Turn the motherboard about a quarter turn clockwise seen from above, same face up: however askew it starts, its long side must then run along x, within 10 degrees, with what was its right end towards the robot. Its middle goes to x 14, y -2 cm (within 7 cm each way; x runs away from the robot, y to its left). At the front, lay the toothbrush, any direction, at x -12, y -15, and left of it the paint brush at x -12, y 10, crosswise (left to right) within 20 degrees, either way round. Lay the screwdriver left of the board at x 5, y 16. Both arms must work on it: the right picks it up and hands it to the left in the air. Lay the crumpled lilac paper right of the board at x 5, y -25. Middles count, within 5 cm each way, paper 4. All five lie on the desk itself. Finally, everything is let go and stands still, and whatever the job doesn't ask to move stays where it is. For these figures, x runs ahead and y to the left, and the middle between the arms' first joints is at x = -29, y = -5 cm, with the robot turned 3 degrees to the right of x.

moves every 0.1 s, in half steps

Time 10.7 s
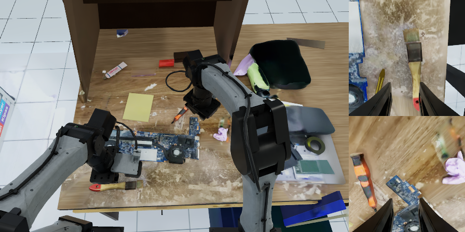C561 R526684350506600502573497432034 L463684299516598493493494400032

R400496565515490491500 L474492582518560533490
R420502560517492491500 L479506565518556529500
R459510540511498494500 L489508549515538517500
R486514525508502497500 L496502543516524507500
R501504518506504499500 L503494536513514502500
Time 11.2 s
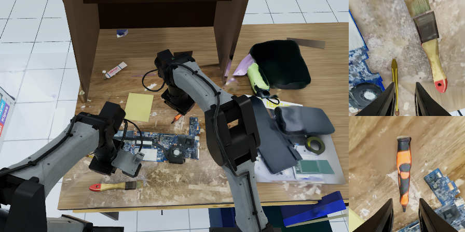C561 R513688357510599507576497436034 L458688305498600493470493405027

R503494516506502499500 L505492528510508498500
R504494511 L507490525509506496500
R504494511 L509490525509506496500
R504494511 L508490523509506496500
R504494511 L508490523509504496500
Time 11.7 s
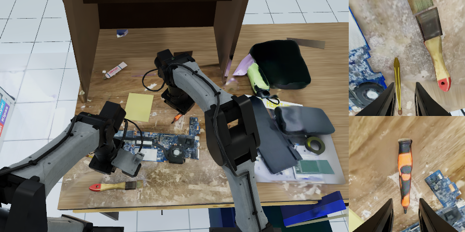C561 R513688357511599507576497435034 L458688306498600495468495405027

R502494510 L508490519508504497500
R500492510 L507490517506502497500
R499492508 L507490515
R501494504 L504492511
L503496506
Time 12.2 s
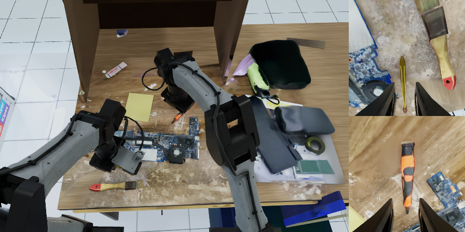C561 R513688358511599509576498435034 L459687308498600497466497406027

L503498504
hold
hold
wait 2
R501512496 L506512499
R502524491500502500500 L512524498
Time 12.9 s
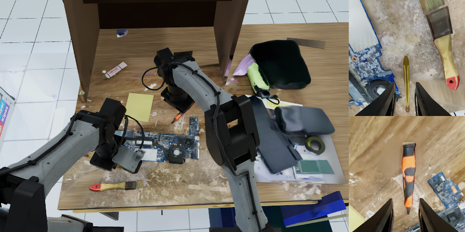C561 R512688359510599510576499435034 L460687310499600500466500406027

R504542487 L511540492
R508554478 L505554481492498501500
R509550482496504499500 L497560472488496502500
R509548482496504499500 L494556469488496502500
R507538484496506499500 L494544469490494502500
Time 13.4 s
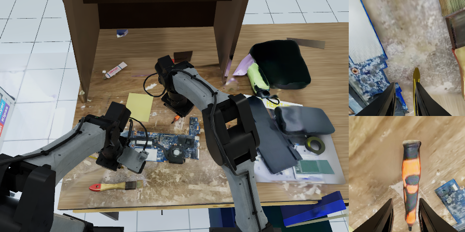C561 R512695359509599511576500435034 L461694312500600502465502406027

R507534482493506497500 L494534469490494502500
R507526484493504497500 L495526471490496502500
R507526484493504497500 L493522473490496502500
R507522484495502497500 L493522473490496502500
R507520484 L493522473490496502500
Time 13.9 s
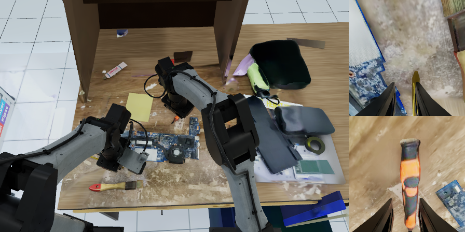C561 R513697359510599511575500434034 L461695312500600502465502406027

R507520484493502497500 L493522473490496502500
R508518486493502497500 L493520471490496502500
R506514489 L493520473490496502500
R504512489 L493520473490496502500
R502510491 L493520473490496502500
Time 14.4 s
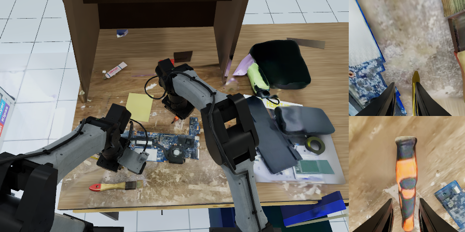C561 R513698358510599510574499433034 L461695312500600502466502406027

R504510491 L493520473490496502500
R504506491498500498466 L494504477490496502500
R504504491498500498466 L492488481490496502500
R504504489496500499483 L492488479492496501500
R504504491496500499483 L493490483
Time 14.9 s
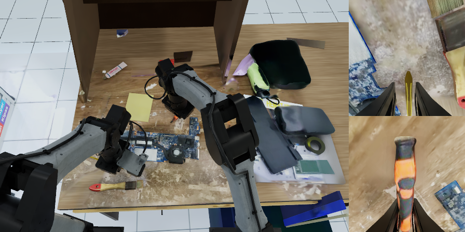C561 R513698358510599511574499433018 L461695309499600498466498406027

R501488496496500499483 L497490494
R499470504 L497492494
R500424510 L497498492
R497382527507500505490 L497504492
R532366520514500508490 L497510492
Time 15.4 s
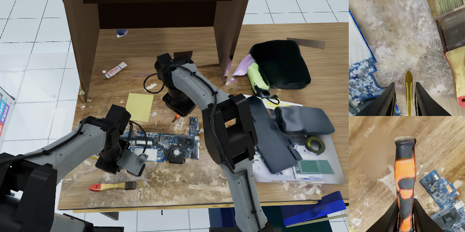C561 R515690356514599503574492433018 L461695310499600499466499406027

R572372507514500508490 L494514489
R614378489515490514490 L494518487
R632382480518478519490 L493518485
R631392474522456529490 L495516485494498501500
R625404473523440534490 L493514485494498501500
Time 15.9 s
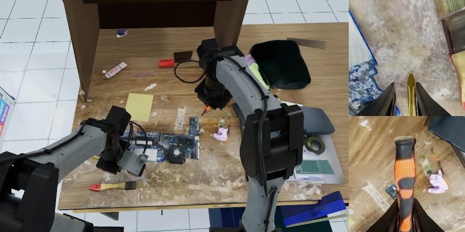C561 R541673352505599509577502436018 L461697310500600500466500406027

R615410473523426538490 L493510485494498501500
R605414474526420540490 L493510485494498501500
R580422479530416541490 L493510485494498501500
R558426481532412543490 L493510485494498501500
R525432493534422539490 L495506487
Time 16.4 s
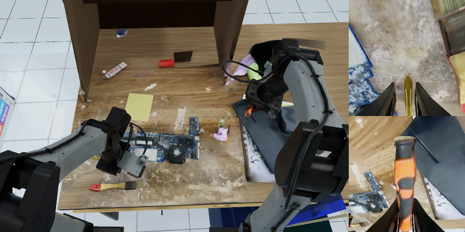C561 R566665345477597511591525467018 L461697309500600499466499406027

R509432515539434534490 L499504492
R494450523533452524490 L499502494
R486464521525468516490 L499502494
R485468519520482510490 L499502494
R489468516516490509490 L499502496
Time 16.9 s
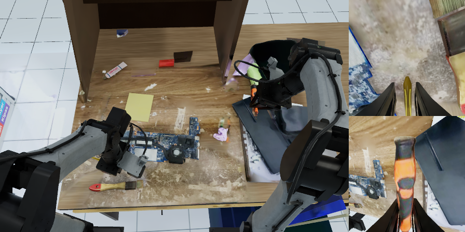C561 R567661345465593513593536490018 L461698309500600499466499406027

R490468514514492508490 L499502496
R493468516514494508490 L499502496
R494474513511496506490 L499502496
R497484507507498505490 L499502496
R498490502 L499502496
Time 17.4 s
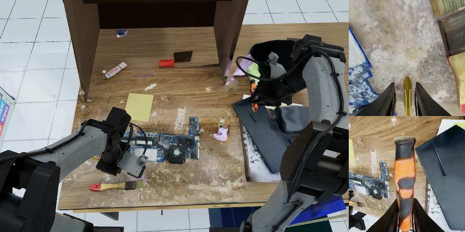C561 R566658347461591517592540495018 L461698309500600499466499406027

R500494500 L499502496
R500496500 L499502496
L499502496
L499502496
L499502496498498500474
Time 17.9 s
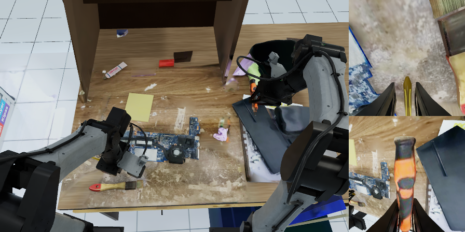C561 R566657347461590518591541495018 L461698309500600499466499406018

L499504496498498500474
L497504496500500502492
L499504496500500502492
L500486500498500502492
L499468506
L520430510
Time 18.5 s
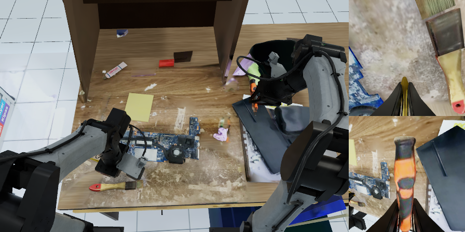C561 R566657347461590518591541495018 L460696306498600493467493406009

L548392528508500499492
L596404525515494495492
L630432511519488494492
L646462487513476495492
L647474481508466497492
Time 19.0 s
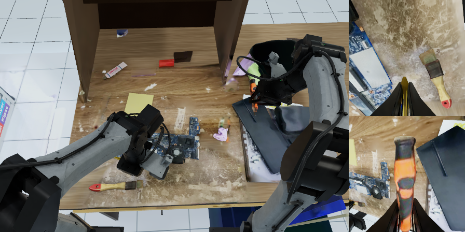C561 R566657347461590518591541495018 L481685304498600496465496406009

L649482481506458499492
L651482482506456497492
L656482483508454497492
L656482485508454497492
L658484485508456497492
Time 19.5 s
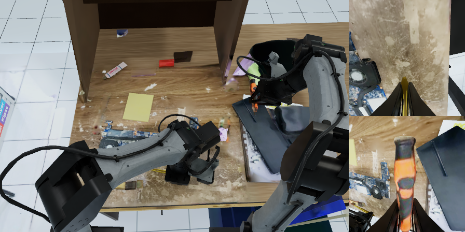C561 R566657347461590518591541496018 L512685298497600497484496401009

L660484485507458495492
L640508488507464495492
L620532490505468495492
L575550496503478495492
L545556502505486495492
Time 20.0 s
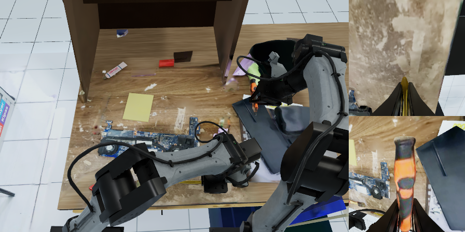C561 R566657347461590518591540495018 L534694294497600497501497400009

L526536507505492495492
L511528502
L504518499
L506510501
L504508499
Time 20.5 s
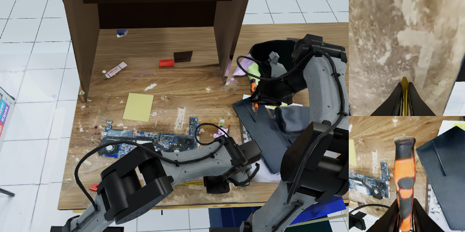C561 R566657347461590518591540495018 L535697295498600498504498400009

L504508499
L504508499
L504508499
L504508499
L504508499
L504502499
L504496499
L504496499502502500514
L504494499504502499513
L504492501504502499523
L504492501504500499514
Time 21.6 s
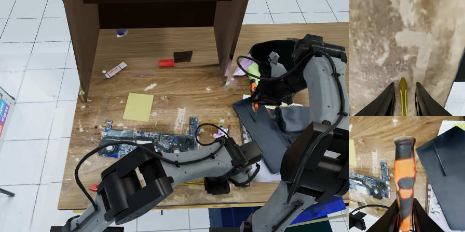C561 R566657347461590518591540495018 L536697294498600498504498400031

L509482506504500499506
L514472510
L521442516
L529416523505500495500
L519412545507486493500
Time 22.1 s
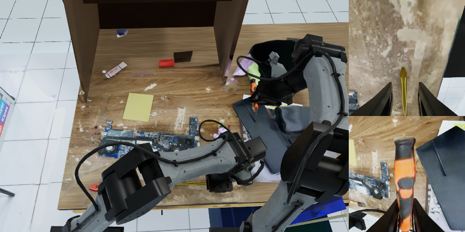C561 R566657347461590518591540495018 L536690294496600497504497400034

L504420566508474490500
L487444586511448492529
L478458602512428490528
L479464606513414492513
L479466606515410491500
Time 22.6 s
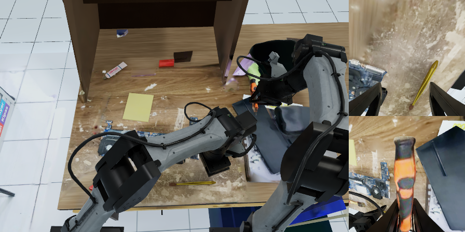C561 R566657347461590518591540495018 L532685309499600498540498408062

L486468610515406491500
L482478609513406494500
L480482612513404495500
L476482610511404496500
L478484610513404495500
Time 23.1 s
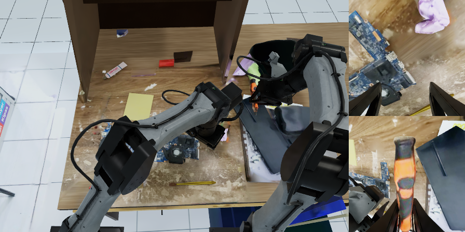C561 R566657347461590518591540495018 L528684328503600502584499446062

L477486608514402497500
L478500590512416498500
L483512572512430500500
L486510547510454500500
L496504535512474500500
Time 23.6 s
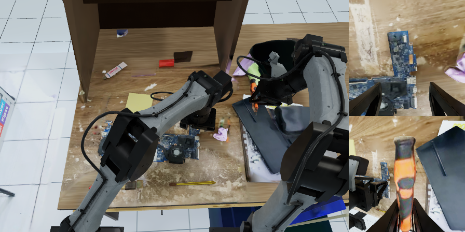C561 R566657347461590518591540495018 L525688339500600504599500487062

L497494529512486500500
L492492524509492502500
L491492520509494502500
L491492520509496502500
L491492520509496502500
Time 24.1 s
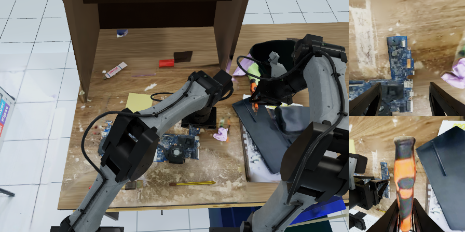C561 R566657347461590518591540495018 L526688340501600506600499491062

L489492518507498503500
L491492516507498503500
L494492513
L498492511
L501494506
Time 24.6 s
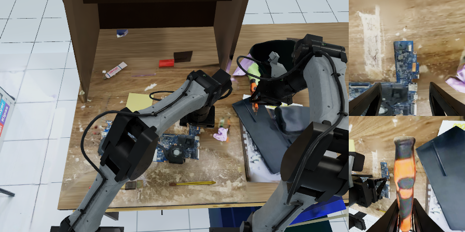C561 R566657347461590518591540495018 L524688342499600508600502492062

L503494506
L505494503
L505494503
L505494503
L504496501
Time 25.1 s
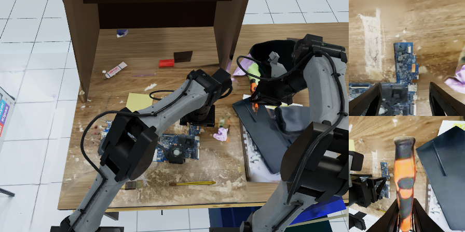C561 R566657347461590518591540495018 L524687342500600509600501492062

hold
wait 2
L500512500
L498526498
L493544495
L485560486493500505500
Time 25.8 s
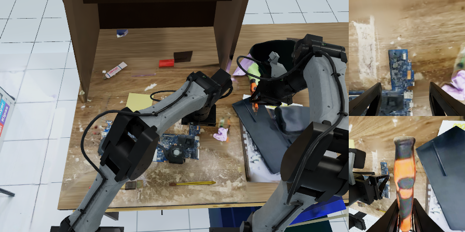C561 R566657347461590518591540495018 L526690344502599512600499492062

L483558485493500505500
L485558486493500505500
L483552483491500508500
L483544483491500508500
L485538483491500506500
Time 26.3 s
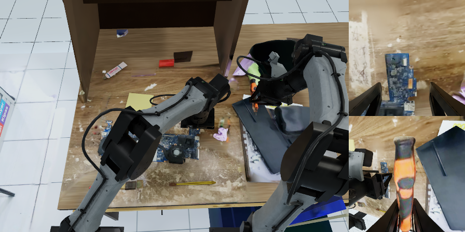C561 R566657347461590518591540495018 L526695344503599512600498492062

L485534484493500505500
L485530484493500505500
L485528483491500508500
L485526483493500505500
L485526484493500505500
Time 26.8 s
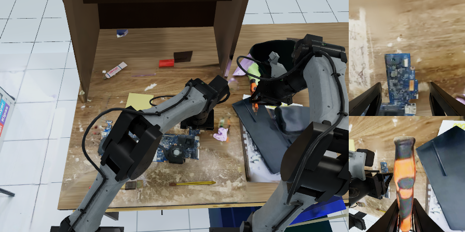C561 R566657347461590518591540495018 L525697344502599511600499492062

L487522486493500505500
L495510493
L495510493
L495506493496500503460
L495504493496500503460
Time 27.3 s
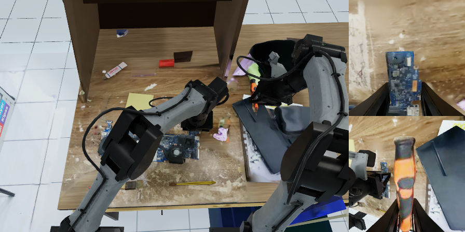C561 R566657347461590518591540495018 L525697343501599511600500492038

L495504495496500503460
L495504495496500503466
L497504496498500500466
L497504496498500500466
L500490498
L502476502
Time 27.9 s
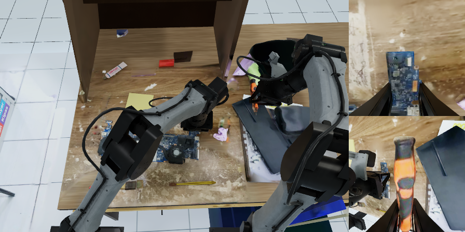C561 R566657347461590518591540495018 L524697342500600509600500492035

L508458509
L516440519
L513430514505506495490
L507428503507512495490
L497448484506528497490
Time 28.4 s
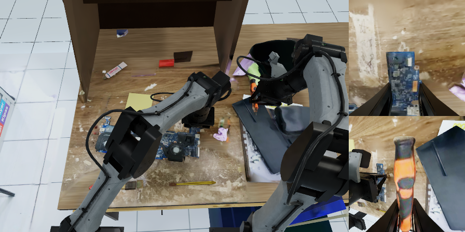C561 R566657347461590518591540495018 L524692342498600506599502490035

L495452471505544495490
L492450457507560495490
L495446452508572490490
L495446452508578490490
L501450449509584492490
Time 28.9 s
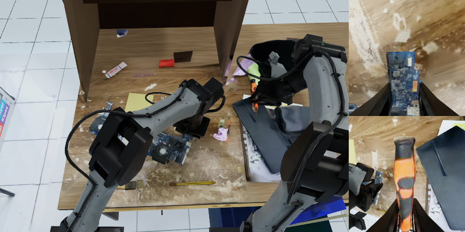C561 R566657347461590518591540495018 L519691334501600504591501458035

L504456446509586492490
L504458446509586492490
L504458446507586493490
L505458450508586490490
L507458448508586490490
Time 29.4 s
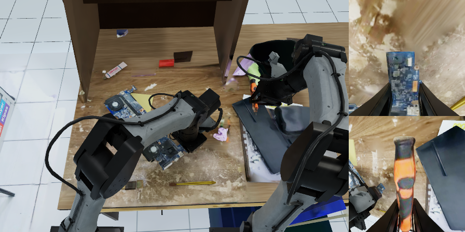C561 R566657347461590518591540495018 L517691323504600499560497420035

L506458446508588490490
L508460446510588490490
L510462445510588488490
L511464449510582488490
L512466453510576488490
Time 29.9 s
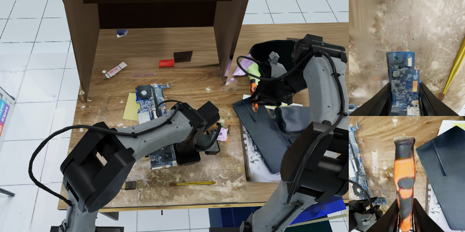C561 R566657347461590518591540495018 L515690312505600495516494401035

L512480467510560488490
L512494479510546488490
L510502490508530490490
L511502494509520492490
L511504494507514493490
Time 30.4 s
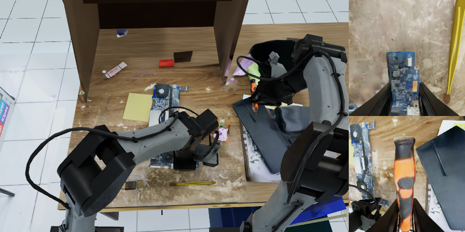C561 R566657347461590518591540495018 L515694310506600496496497400035

L511508492505512493490
L508510490503510493490
L508512488501510496490
L508512486499508496490
L507512484497508496490
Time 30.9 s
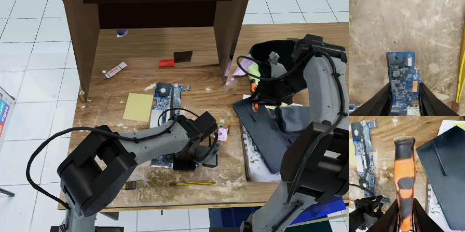C561 R566657347461590518591540495018 L515697311508600499494500400035

L507510484497508496490
L507508482496508499490
L507506482496508499490
L507506482496508499490
L507506482496508499490
L507506482496508499490
L507506482496508499490
L507506482496508499490
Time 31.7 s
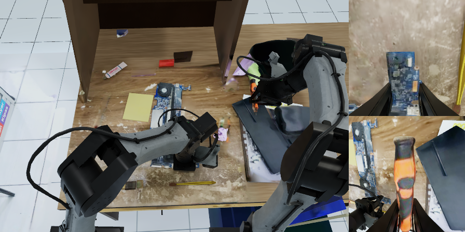C561 R566657347461590518591540495018 L516697310508600500493500400035

L505506485496506499490
L502504489
L500504490
L501504492
L501504492
L496502491
L494498491496498499490
L488498490
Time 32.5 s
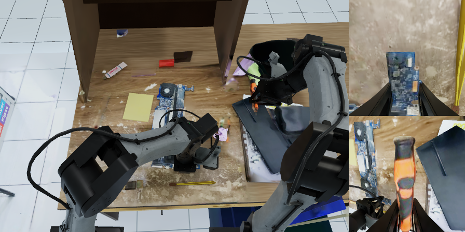C561 R566657347461590518591540495018 L516697310508600499491500400035

L481498487498494498490
L477498488498492498490
L473498489496490501490
L475498495498490502490
L477498498498490502490
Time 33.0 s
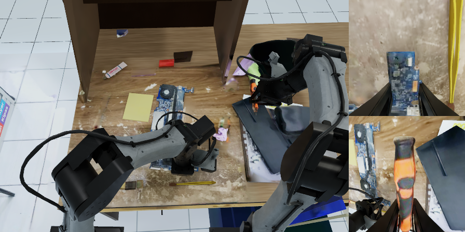C561 R566657347461590518591540495018 L515697308510599499490500401035

L480498500498490502490
L482498501498490502490
L482498503498490502490
L482498503498490502490
L482498503498490502490
L482498501498490502490
L482498501498490502490
L482498501498490502490
L478496504498488502490
L474494505498488502490
L472494505498488502490
L471494505498486502490
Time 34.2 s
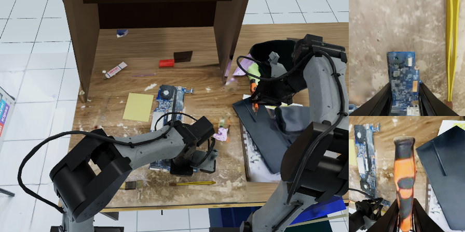C561 R566657347461590518591540495018 L514697307510599499490500401035

L471494507498486502490
L471494509500486502490
L474494511500486502490
L476494511500484502490
L476494513500484502490
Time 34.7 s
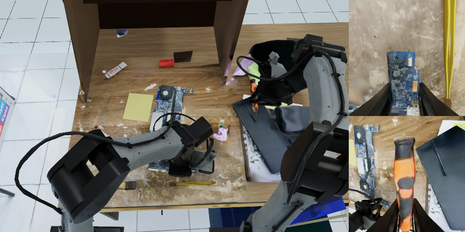C561 R566657347461590518591540495018 L513697307510599498489499401035

L476494513500484502490
L478494512500484502490
L478494512500486502490
L482494512500486502490
L488494510500488502490
L490494510502490502490
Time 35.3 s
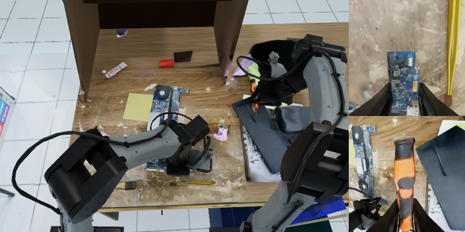C561 R566657347461590518591540495018 L511697307510599498493498400035

L491494508502492502490
L495494505
L497494505
L499494506
L501494506
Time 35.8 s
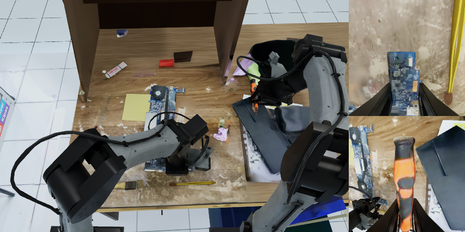C561 R566657347461590518591540495018 L510697307510600497496498400035

L501494506
L503494506
L503494506
L505494503
L505494503
L505494503
L505494503
L505494503
L505494503
L505496503
L505496503
L509496506
L516496509
L521496514
L528496519
L530498521
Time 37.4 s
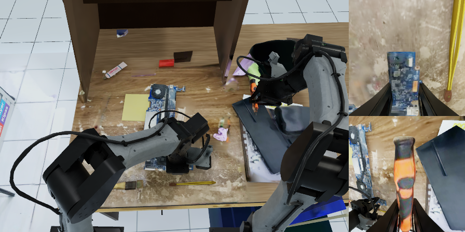C561 R566657347461590518591540495018 L511695308510599498496498400035

L527506515
L518512509
L515512505
L515510505
L516510507
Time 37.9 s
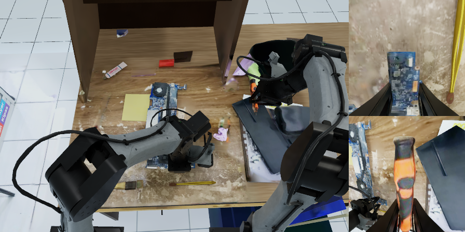C561 R566657347461590518591540495018 L512695309510599498497499400035

L516510507
L515512505
L511510502
L507504503
L507500503
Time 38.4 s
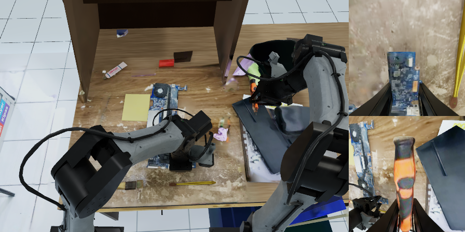C561 R566657347461590518591540495018 L513697310509600497497498400035

L505500503
hold
hold
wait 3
L504500501
L507500503
